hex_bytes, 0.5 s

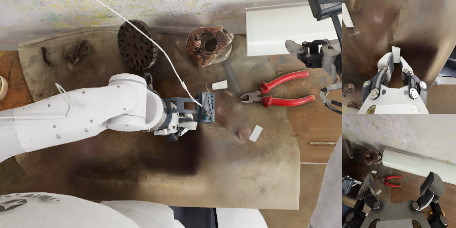R 146 609 290, -20 60 77, 97 1 25, 126. L -149 826 172, 30 95 -1, 0 0 -100, 14. Camera 850, -21 95 23, 98 22 0

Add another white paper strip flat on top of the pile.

80080080080080080006581B80D81E800800800E71
